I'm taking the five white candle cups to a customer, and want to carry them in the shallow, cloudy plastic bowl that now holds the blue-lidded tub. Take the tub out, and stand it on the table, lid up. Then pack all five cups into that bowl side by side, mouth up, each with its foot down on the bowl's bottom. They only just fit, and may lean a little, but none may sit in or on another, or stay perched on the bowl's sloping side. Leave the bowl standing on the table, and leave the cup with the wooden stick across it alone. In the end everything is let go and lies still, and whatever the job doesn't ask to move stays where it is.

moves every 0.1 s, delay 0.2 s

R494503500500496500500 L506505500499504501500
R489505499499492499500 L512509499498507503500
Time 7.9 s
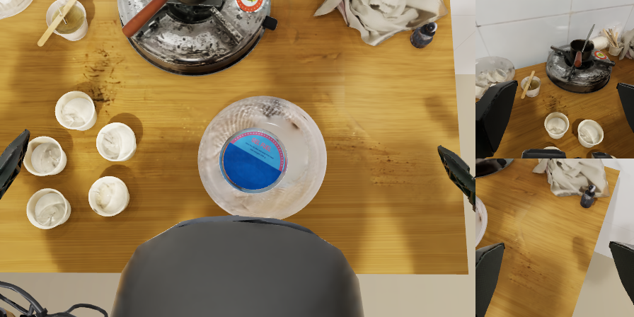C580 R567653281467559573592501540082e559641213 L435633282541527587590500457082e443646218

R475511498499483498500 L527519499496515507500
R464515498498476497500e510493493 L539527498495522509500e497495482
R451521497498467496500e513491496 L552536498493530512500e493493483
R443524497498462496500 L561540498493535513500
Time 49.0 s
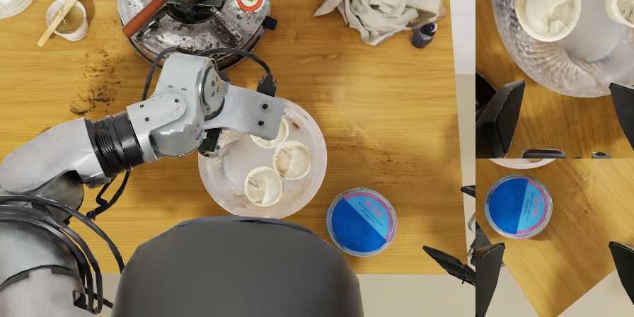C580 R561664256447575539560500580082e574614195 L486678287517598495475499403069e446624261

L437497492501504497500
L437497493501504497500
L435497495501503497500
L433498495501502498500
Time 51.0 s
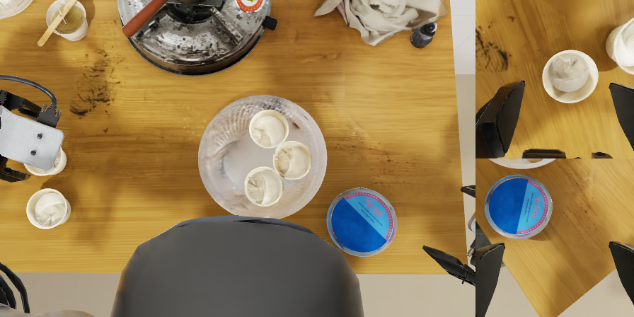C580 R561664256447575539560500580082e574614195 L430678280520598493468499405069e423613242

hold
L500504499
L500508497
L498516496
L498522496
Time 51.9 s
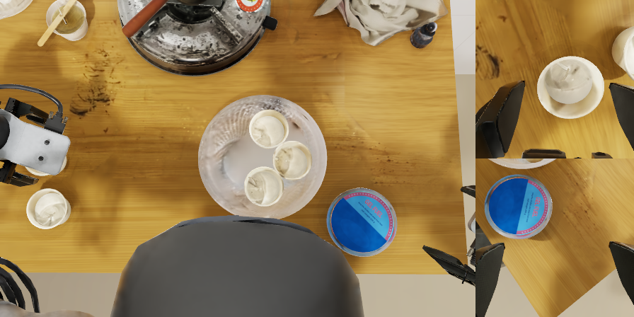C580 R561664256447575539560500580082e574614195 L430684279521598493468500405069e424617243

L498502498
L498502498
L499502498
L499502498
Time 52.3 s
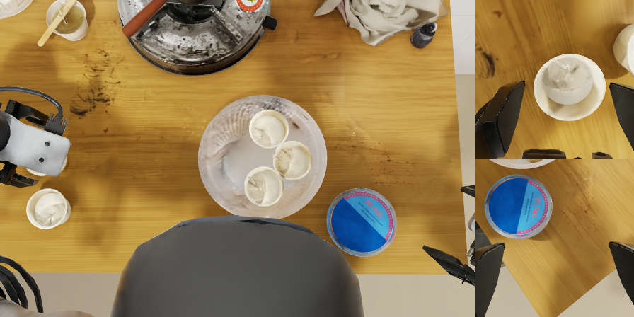C580 R561664256447575539560500580082e574614195 L429686279520598493468500405069e425618243

hold
hold
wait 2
L500500500500500500478
L500500500500500500478
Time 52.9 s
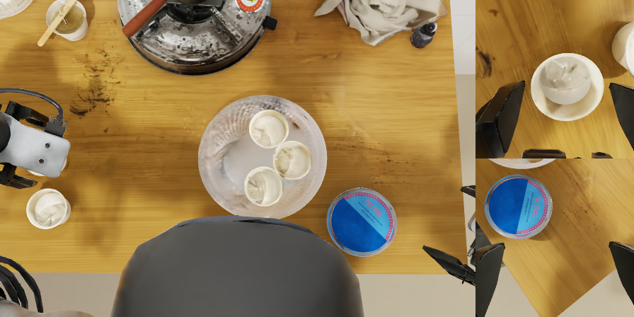C580 R561664256447575539560500580082e574614195 L429686279520598492468499405069e425618243

L500500500500500500487
L500500500500500500493
L500500500500500500493
L500500500500500500493
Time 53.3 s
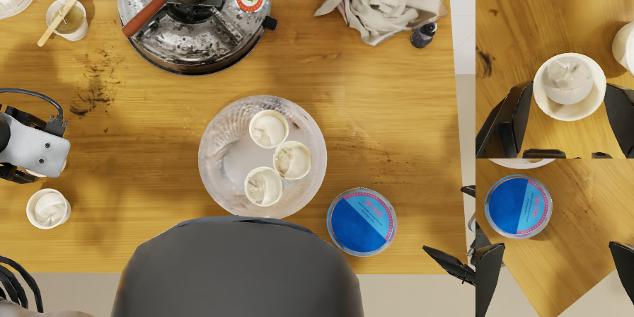C580 R561664256447575539560500580082e574614195 L429686279520598493468499405055e425617243

L500493500
L500487500
L503473501
L508463503
L525466503
L543474504501499498490
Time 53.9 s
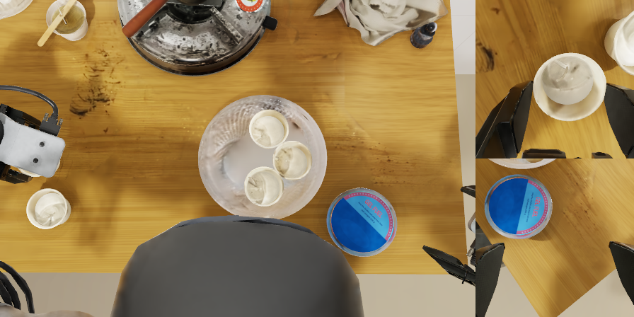C580 R561664256447575539560500580082e574614195 L428681279518598492468498405055e423615242

L563486505
L573492507501497499490
L579497506
L577499505
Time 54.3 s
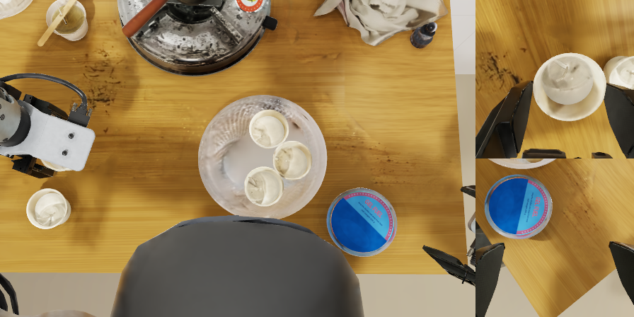C580 R561664256447575539560500580082e574614195 L447673280520598493469499405055e424612243

L573500504500497502490
L572500504500497502490
L568500504501496502490
L565501504501497502490
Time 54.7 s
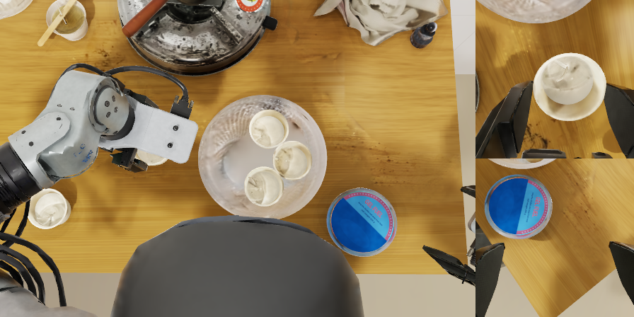C580 R561664256447575539560500580082e574614195 L473673281521597492470499405055e432620252

L547501505501497503490
L532500506501497503490
L514499506501497502490
L507498504
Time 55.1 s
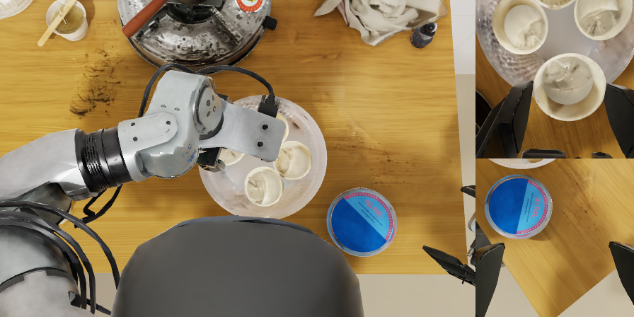C580 R561664256447575539560500580082e574614195 L495674281520598492471499404055e448626262

L501497504
L503496503
L503496503
L503496503
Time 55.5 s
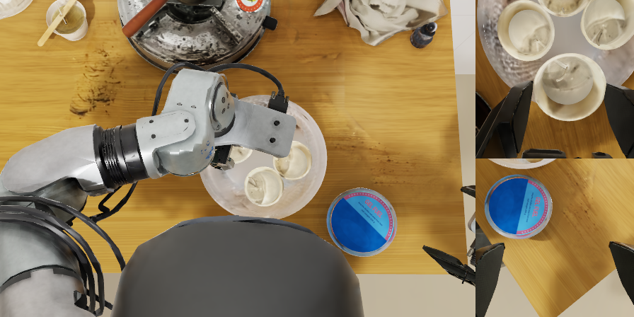C580 R561664256447575539560500580082e574614195 L496674282519598492474498403055e452626263

L503497503
L502498502
L502498501
L501499501
hold
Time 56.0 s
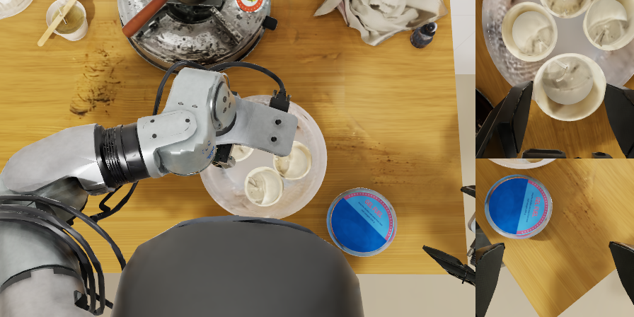C580 R561664256447575539560500580082e574614195 L497674282519598494474499404055e452626263

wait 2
L499503500
L498507499
L497517500
L497525501
L499527501
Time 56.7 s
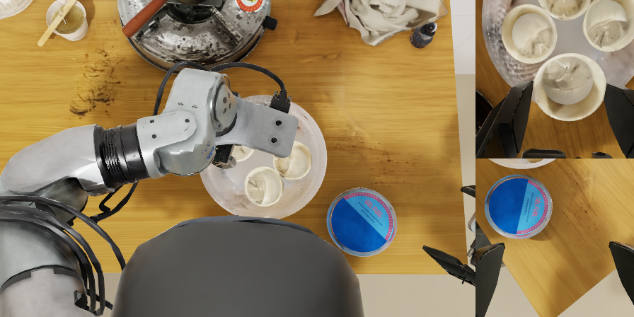C580 R561664256447575539560500580082e574614195 L497676282520598493473499404055e452627263

L500526501
L499519500
L498514500
L498507499
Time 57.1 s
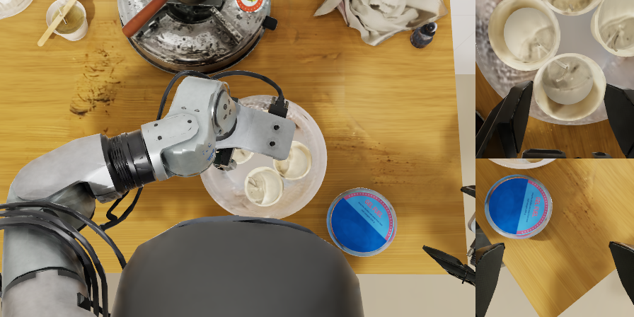C580 R561664256447575539560500580082e574614195 L497683283520598494473499404055e453630261

L499505498
L498503497
L498503497
L498503498
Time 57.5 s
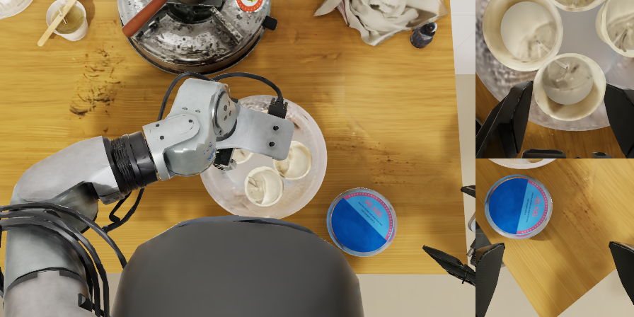C580 R561664256447575539560500580082e574614195 L497685283520598494473499404055e453631261

L498503498
L499503498
L499502499
hold
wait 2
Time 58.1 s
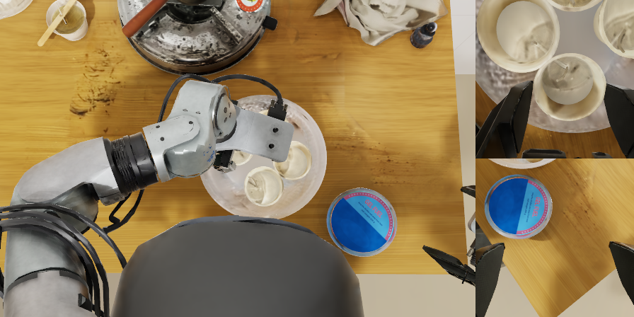C580 R561664256447575539560500580082e574614195 L497685283520598494473499404055e453631260

hold
L500500500500500500516
L500500500500500500516
L500500499500500500511
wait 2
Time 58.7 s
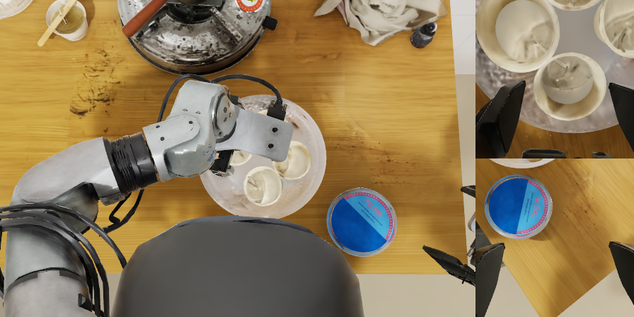C580 R561664256447575539560500580082e574614195 L497685283519598494473499404069e453631260

hold
hold
L500494500
L500488500
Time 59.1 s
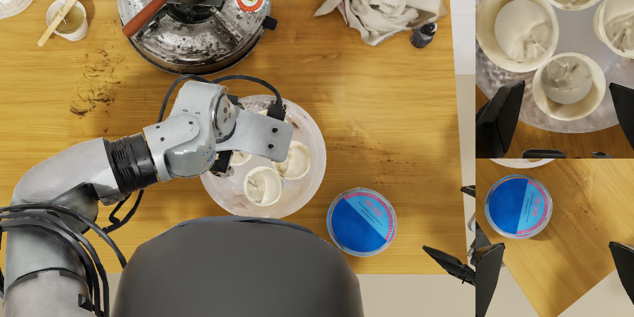C580 R561664256447575539560500580082e574614195 L497685282519598494473499404069e453631260

L494479499500501500500
L489473497500503500500
L472477490500506499500
L459484483500510499500
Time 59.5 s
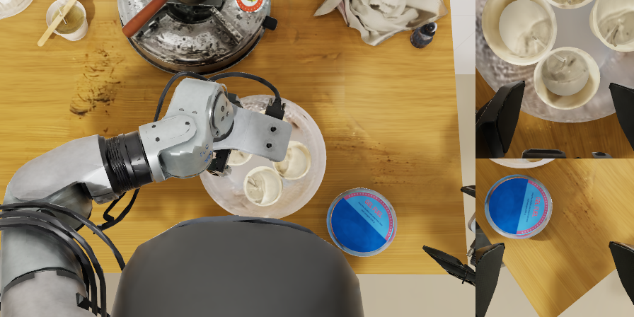C580 R561664256447575539560500580082e574614195 L494680283518598494473500404069e448628260

L446492477500513498500
L444495474499517497500
L442497474500517497500
L442497476501518496500
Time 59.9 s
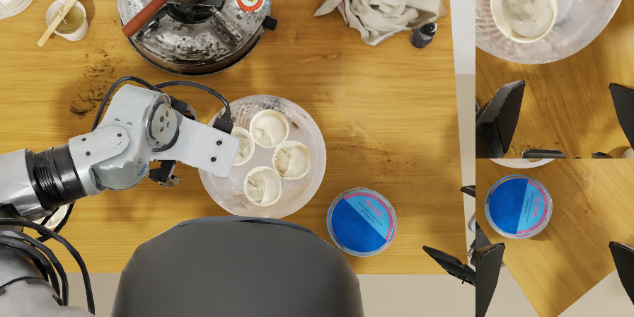C580 R561664256447575539560500580082e574614195 L476677277515598492464498407069e435623254

L442497477500518496500
L440498478500517496500
L441499479500515496500
L441500478500514497500
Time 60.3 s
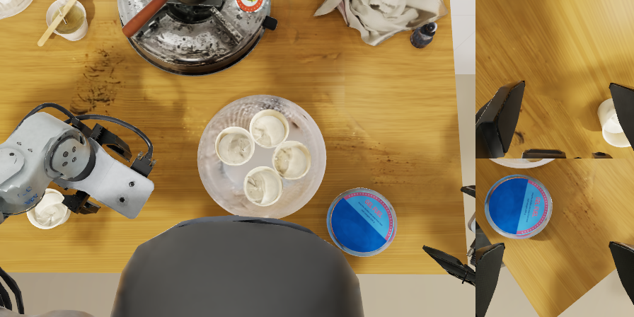C580 R561664256447575539560500580082e574614195 L453677268514598488446498416069e422611240

L454500484500511498500
L463501486499508500500
L479501492499504500500
L486500494
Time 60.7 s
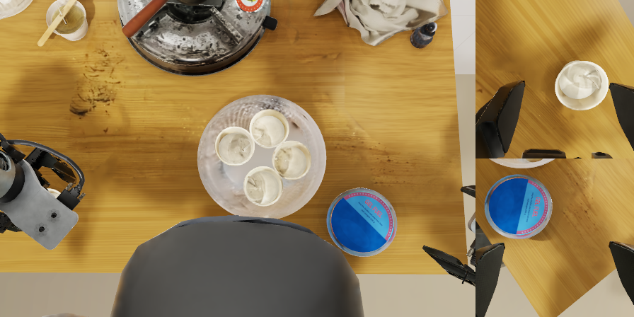C580 R561664256447575539560500580082e574614195 L436677262516598486434500425069e420604234

L493500497
L494500497
L494500497
L494500497
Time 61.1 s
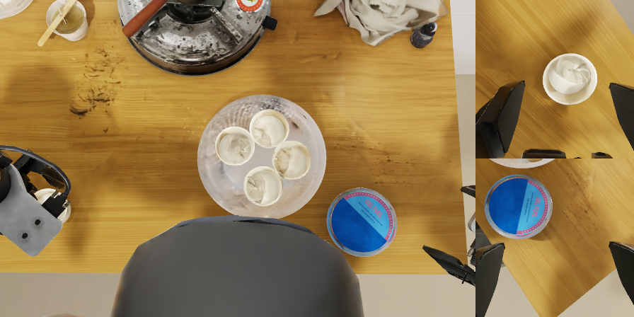C580 R561664256447575539560500580082e574614195 L433677261516598486431501428069e420603234

L496500498
L497500499
hold
hold
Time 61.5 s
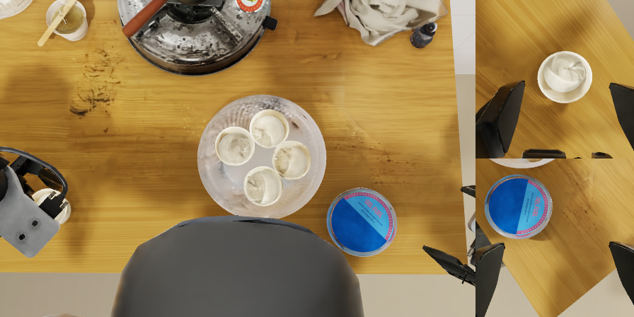C580 R561664256447575539560500580082e574614195 L432677260515598485432500427069e420603234

hold
hold
L500504501
L500508501
L501516501
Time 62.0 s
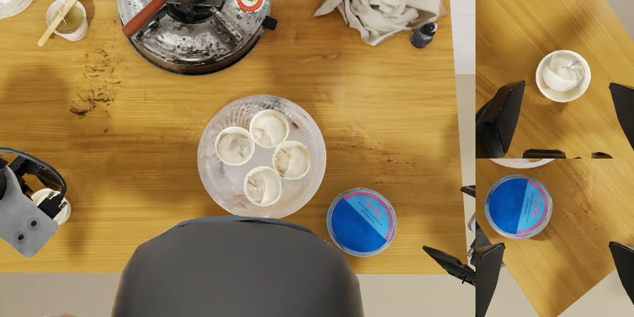C580 R561664256447575539560500580082e574614195 L431677260515598485432499427069e420604234

L500522501
L500520501
L498515501
L498507500
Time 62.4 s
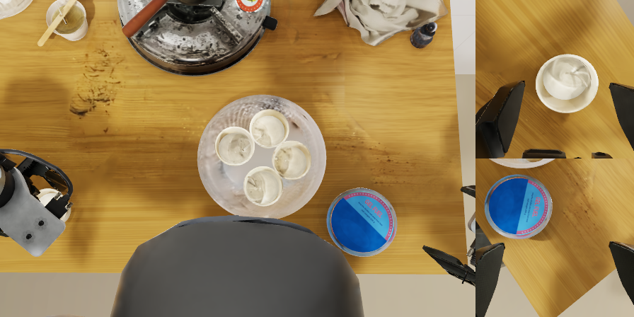C580 R561664256447575539560500580082e574614195 L432683260516598485432500427069e420607235

L500504500
hold
hold
hold
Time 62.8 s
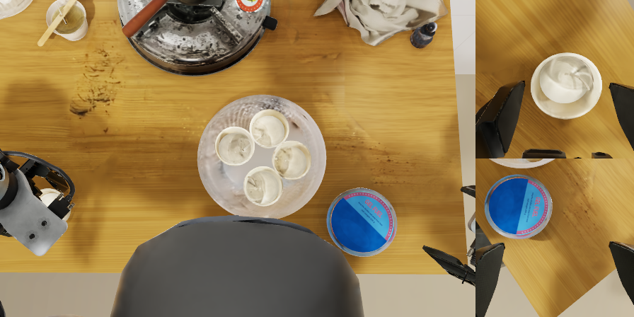C580 R561664256447575539560500580082e574614195 L431685260515598485432499427069e420610236

L501501501500500500478
L501501501500500500478
L500500500500500500487
L500500501500500500495
L500500501500500500495
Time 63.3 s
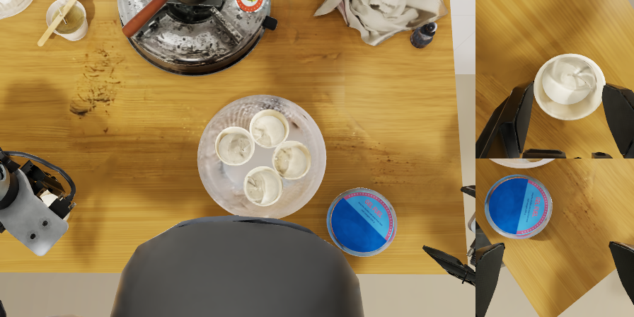C580 R561664256447575539560500580082e574614195 L432686261515598485432499427052e420610236

L500500500500500500495
L501494500501500500505
L500488501
L503475500
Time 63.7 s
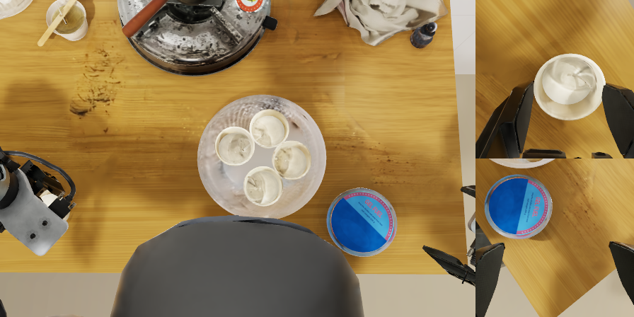C580 R561664256447575539560500580082e574614195 L431686261515598485432499426052e420609235

L507466502
L521466504500502498500
L536472507500503497500
L556484509500506497500
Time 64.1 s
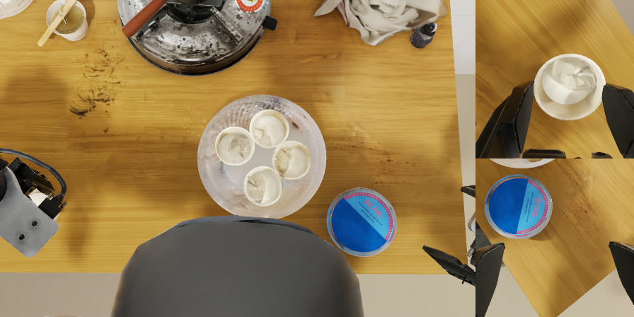C580 R561664256447575539560500580082e574614195 L431678260513598485432498427052e420604234

L565491510500507499500
L574497510500508499500
L572498510501507500500
L570498510501507501500
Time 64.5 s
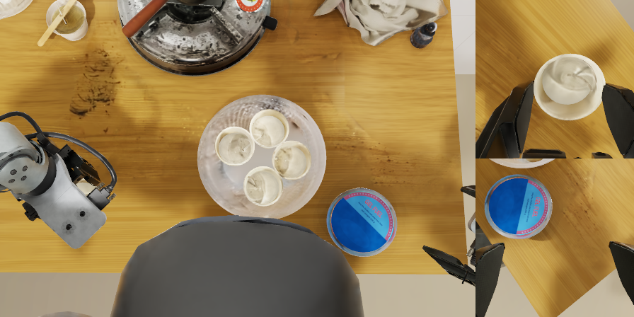C580 R561664256447575539560500580082e574614195 L450673263515598484427500432052e421606237

L567499510501507502500
L563500509500507502500
L559501509501506502500
L542501508501504503500
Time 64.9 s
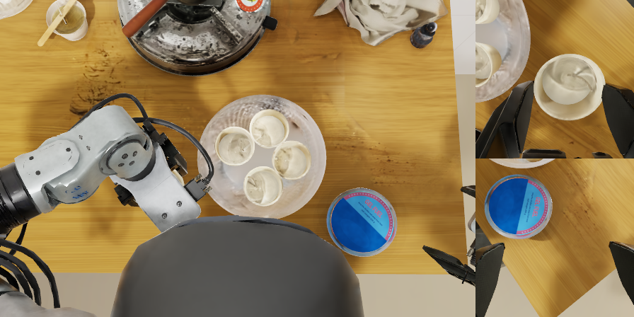C580 R561664256447575539560500580082e574614195 L477673267515597483420501440052e430621249

L530501507501503503500e528498523
L513500505e513493514
L506500501
L502500497
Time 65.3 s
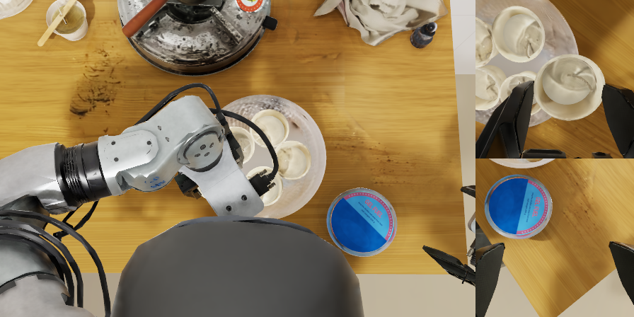C580 R561664256447575539560500580082e574614195 L492673270510598484417500444052e443626259

L503498499
L503497499
L503497500
L503497500
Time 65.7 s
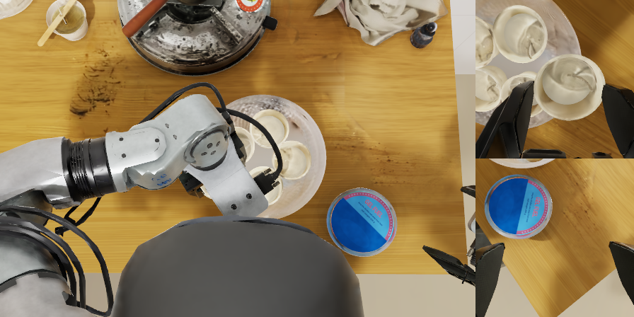C580 R561664256447575539560500580082e574614195 L491674270509598483417498444052e444625260

L503497500
L503497501
L502498501
hold
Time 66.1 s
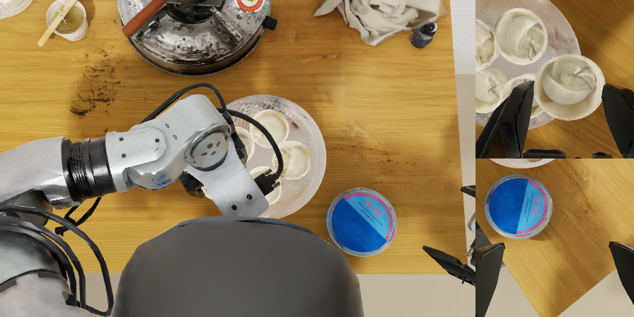C580 R561664256447575539560500580082e574614195 L492673269510598482417498445052e444625260

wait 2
L500503501
L501507502
L502512503
L502516503e504497504
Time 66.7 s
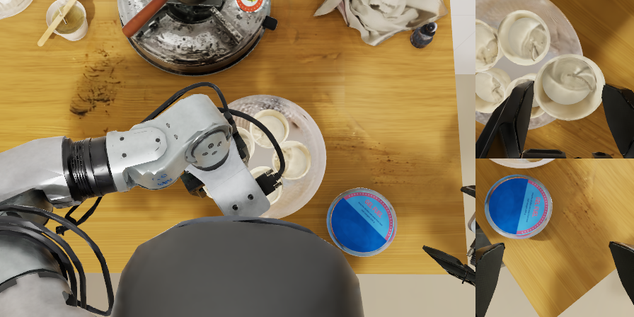C580 R561664256447575539560500580082e574614195 L493673270511598483416499445052e444625261

L503518503500499500500e504497504
L503518503500499499500
L504517502501499497500
L503516504503500495500
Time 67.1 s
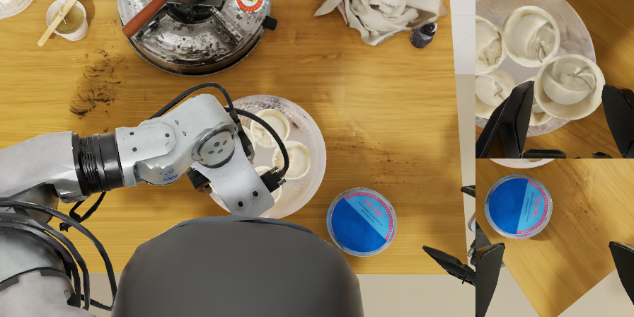C580 R561664256447575539560500580082e574614195 L495678271512598484416501445052e446625261

L502515503505500493500
L501514504507500492500
L500511504506499493500
L501507502505500494500
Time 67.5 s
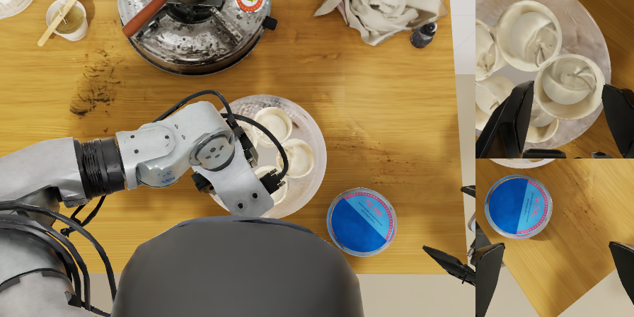C580 R561664256447575539560500580082e574614195 L496683272521597488417510444052e445626260

L500504501503501497500
L499503500
L499502500
L498502500
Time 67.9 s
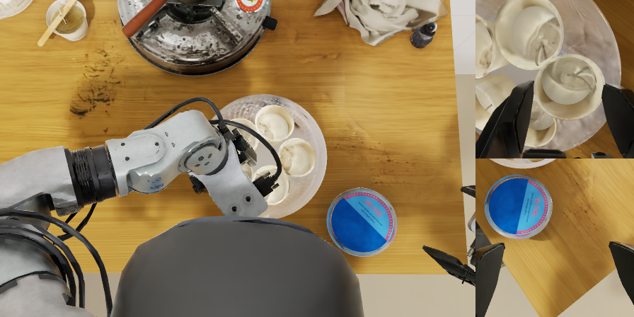C580 R561664256447575539560500580082e574614195 L497684272526596491418517445052e443627258

L498502499
L498502499
L499502499
L498502499
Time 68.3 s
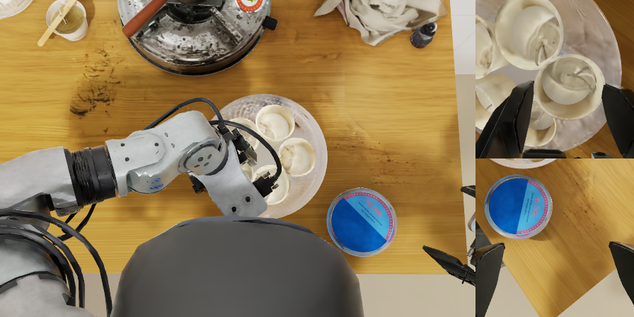C580 R561664256447575539560500580082e574614195 L497684273526596492418518446052e443627258

L499501499
hold
L499501499500499500514
L499501500500500500508
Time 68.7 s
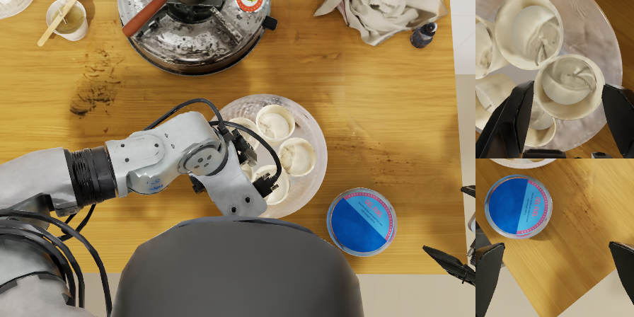C580 R561664256447575539560500580082e574614195 L497684273526596492418518446052e443627258

hold
hold
hold
L500499502
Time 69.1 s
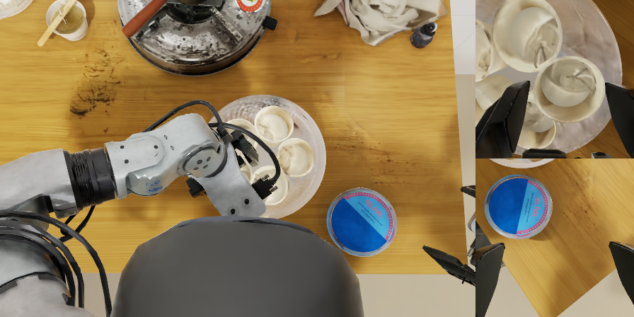C580 R561664256447575539560500580082e574614195 L496685272526596492418517446061e443627258

hold
L500495501
L498492501
L499482503499497500500
L500474504498495500500
L506467506494487501500
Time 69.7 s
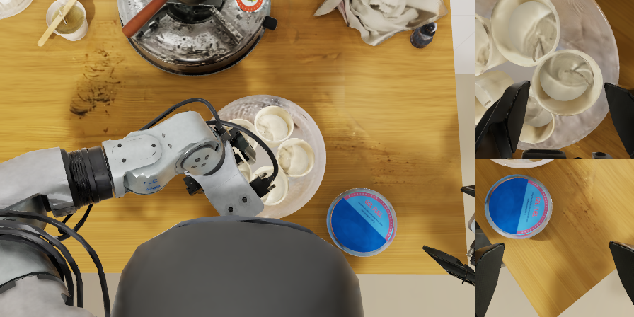C580 R561664256447575539560500580082e574614195 L495683273524597492418516446061e443627258

L510464508491480502500
L515464511489474502500
L516466512488471503500
L513474509490476503500
